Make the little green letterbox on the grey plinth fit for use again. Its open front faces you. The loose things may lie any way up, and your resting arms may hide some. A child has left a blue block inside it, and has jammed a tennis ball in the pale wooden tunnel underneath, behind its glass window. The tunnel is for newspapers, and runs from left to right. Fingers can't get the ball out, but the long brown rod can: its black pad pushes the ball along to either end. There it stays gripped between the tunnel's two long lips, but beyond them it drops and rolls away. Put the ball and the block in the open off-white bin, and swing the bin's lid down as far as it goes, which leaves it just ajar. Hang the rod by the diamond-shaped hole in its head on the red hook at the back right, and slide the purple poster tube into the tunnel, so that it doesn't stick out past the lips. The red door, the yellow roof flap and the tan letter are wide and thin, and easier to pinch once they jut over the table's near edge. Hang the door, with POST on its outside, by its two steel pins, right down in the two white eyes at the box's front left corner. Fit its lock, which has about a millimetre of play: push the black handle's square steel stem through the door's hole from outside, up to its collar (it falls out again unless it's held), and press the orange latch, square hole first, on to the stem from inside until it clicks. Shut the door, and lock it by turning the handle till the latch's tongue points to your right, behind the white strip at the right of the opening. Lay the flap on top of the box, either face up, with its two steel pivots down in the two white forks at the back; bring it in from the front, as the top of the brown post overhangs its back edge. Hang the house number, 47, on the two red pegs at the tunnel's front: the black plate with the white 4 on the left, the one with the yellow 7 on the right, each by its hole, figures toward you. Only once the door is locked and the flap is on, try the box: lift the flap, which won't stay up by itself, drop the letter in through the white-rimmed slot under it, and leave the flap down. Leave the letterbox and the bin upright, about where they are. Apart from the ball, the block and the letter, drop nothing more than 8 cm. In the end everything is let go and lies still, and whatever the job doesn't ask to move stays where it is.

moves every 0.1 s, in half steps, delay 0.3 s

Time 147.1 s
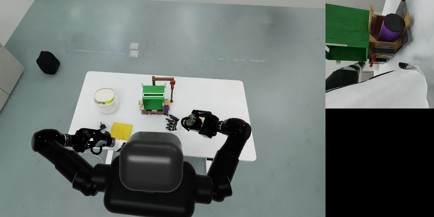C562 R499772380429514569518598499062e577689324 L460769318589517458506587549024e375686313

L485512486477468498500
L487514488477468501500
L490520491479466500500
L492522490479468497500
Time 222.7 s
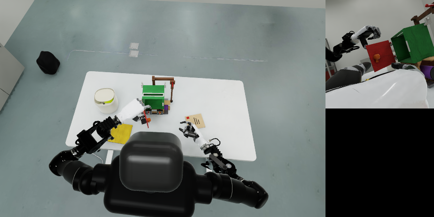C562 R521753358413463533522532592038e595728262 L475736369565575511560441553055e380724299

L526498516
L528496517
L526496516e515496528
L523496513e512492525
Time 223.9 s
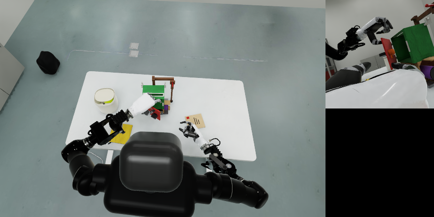C562 R521753358413463533522532592038e595728262 L489735378565575511560440553055e390725312

L511496521
L512498516
L512498514
L509498514
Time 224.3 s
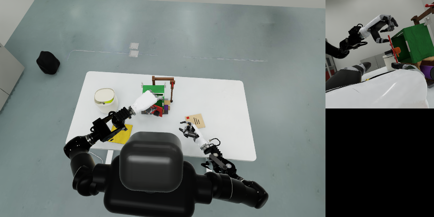C562 R521753358413463533522532592038e595728262 L491735382565575511560440553055e392723316

L508498512
L508498512
L506498511e503488511
L505498510e500488511
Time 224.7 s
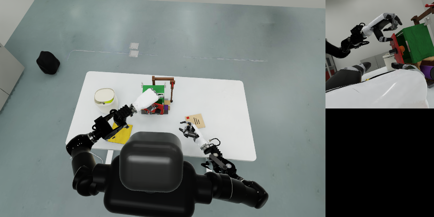C562 R521753358413463533522532592038e595728262 L493735385565575511560440553055e395723318

L501494514
L502498513
L503500508
L505498507
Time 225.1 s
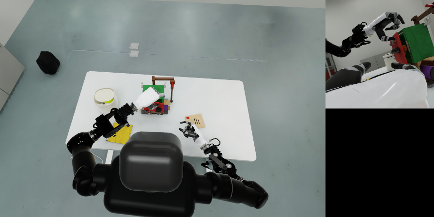C562 R521753358413463533522532592038e595728262 L494735387565575511560440553055e396721320

L505498507
L503500508
L503500508
L505500507
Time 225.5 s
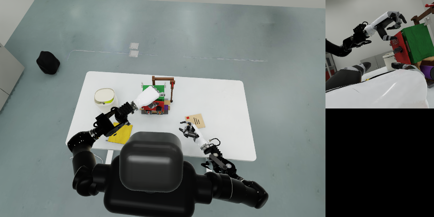C562 R521753358413463533522532592038e595728262 L494735389565575511560440553055e396721321

L505498507
L503498508
L503498508
L503498506
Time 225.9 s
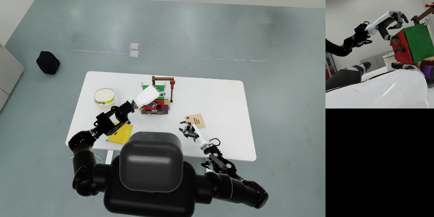C562 R521753358413463533522532592038e595728262 L494735391565575511560440553055e397721322

L502498504
hold
hold
hold
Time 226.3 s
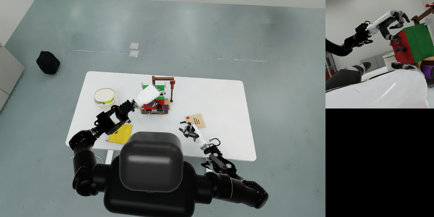C562 R521753358413463533522532592038e595728262 L495735391565575511560440553055e398720322

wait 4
R494498503493500507507 L500500500
R492498506484500515507 L501500499
R485492508478498524505 L500500497
R483490509476496527500 L501500496
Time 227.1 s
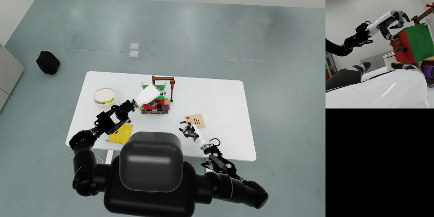C562 R521753358414463534522533592039e595728263 L495735392565575511560440553055e398720322

R481490509476496527500 L501500496
R481488509476498527500 L500500494
R481488509474496528500 L501502493
R481488509476496529500 L500502494
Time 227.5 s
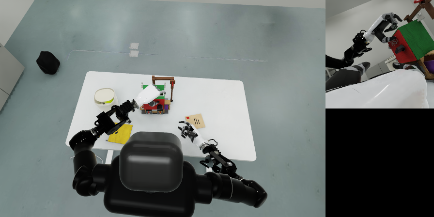C562 R519753360420456540514551585042e595729264 L495735392565575511560440553055e398720322

R482490511476496527500 L500502494
R482492511476496527500 L498502493
R482490511476498527500 L498504493
R482490511474498528500 L500504494
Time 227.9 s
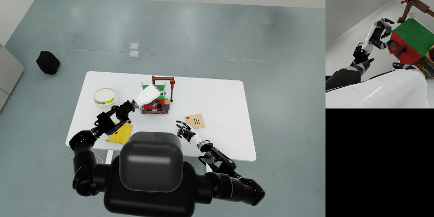C562 R515752362429449549500569573042e593731266 L495735391566575511559440553055e398721322

R481488509474496528500 L500504494
R482490511476496527500 L501504493
R482492511476496527500 L500504492
R482492511474496525500 L498504493
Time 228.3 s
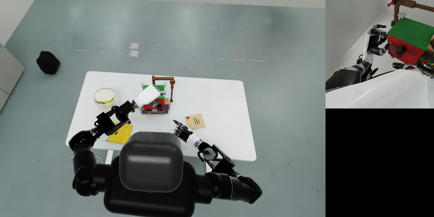C562 R512751363439446558484580558042e592733268 L495735391566575512559439553055e398721322

R482492511474496525500 L500506494
R482490511474498528500 L500504494
R481492512474498528500 L501504493
R479492511476498527500 L500504492
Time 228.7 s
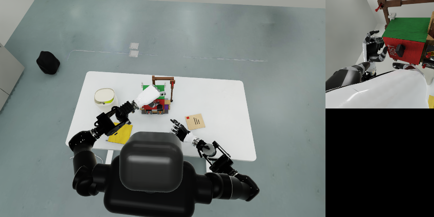C562 R509750365448448568467585540042e590735270 L495735390566574512559439553055e397721322

R482492511477498528500 L498506493
R481494509477498531500 L500506494
R479496511476498529500 L500504494
R479496511476500529500 L500504494e493492502
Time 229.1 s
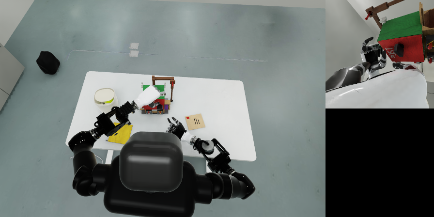C562 R505749367457453577449583523042e587738272 L495735389566574512559439553055e397721321

R479496511479500532500 L500504494
R479498508479500532500 L499496499
R481502509479502532500 L501498496
R479502511480502533500e478514509 L501502496
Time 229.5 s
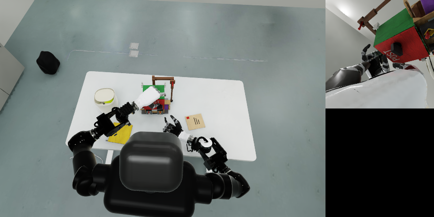C562 R502749369467459585432573509042e582742274 L495736389565575511560440553055e397720321

R479502511482502532500e479512511 L500504497
R481502509484502526500 L498504496
R482500505490502520500 L498504496
R483502504491500519500
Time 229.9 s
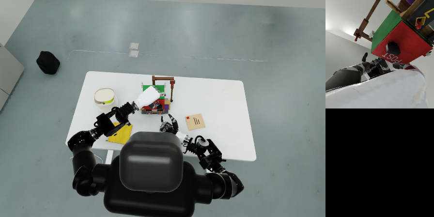C562 R498749371478466591417555500042e577745274 L495735388565575511560440553055e396720321

R485502505490502520500 L501500499
R487502505490502520500 L501498499
R489500503492502515500e493502507
R490500505493502513500e498500509 L501500499
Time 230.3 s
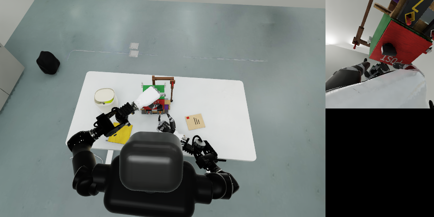C562 R495750373484472594409542497042e572747275 L495735388565575511560440553055e396720321

R490502505493500513500
R490500505493500513500
R489498503496502513500 L500500497
R492498500498500509500
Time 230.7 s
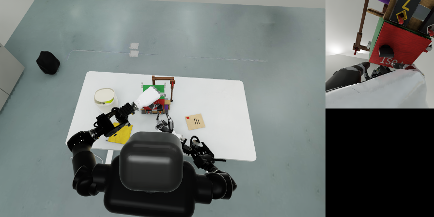C562 R494750374488476596405532496042e570748276 L495735388565575511560440553055e396720321

R492500500496500510500e502498510
R492500503495502512500e502498513
R490502505495500512500
R492500503496500510500
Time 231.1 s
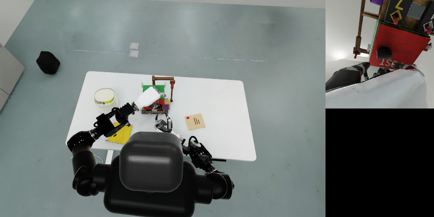C562 R493750375491479597403524496042e568749276 L495735387565575511560440553055e396720321

R490498502496500510500 L500500497
R492498503493502513500
R492500503495502512500e498500511
R492500503498500511500e501498517
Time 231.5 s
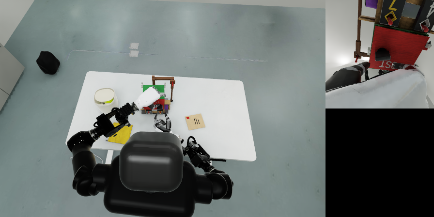C562 R491751376493482598402517496042e567749278 L495735387565575511560440553055e396720321

R492500503498500509500 L500500497
R494498503497500506500
R494496500
hold
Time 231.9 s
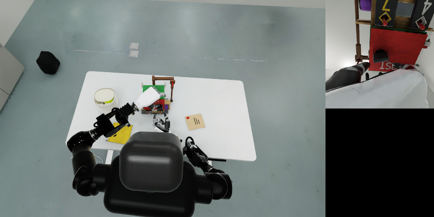C562 R490751376496485599400509497042e566750279 L495735387565575511560440553055e396720321

R497498500
R497498500
hold
hold
hold
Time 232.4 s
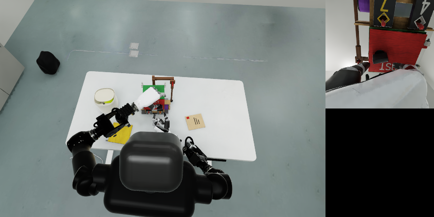C562 R490751377496486599400507497042e565750279 L495735387565575511560440553055e396720321

hold
R499496513
R500494524
R501494523501498501500
R501496517e507492525
R502496518e508490527
R501498517
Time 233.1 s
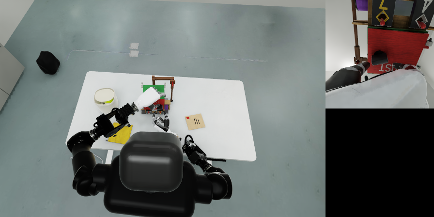C562 R490751379495486599400506496042e565750282 L495735387565575511560440553055e396720321

R502498515
R501498514
R499496516
R501496514
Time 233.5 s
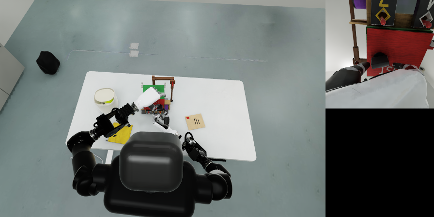C562 R490750383495485599400506496042e565748286 L495735387565575511560440553055e396720321

R500498508500500500473e508492515
R500500503500500500473e509494511
R501502501503500497488
R503502500501500499488
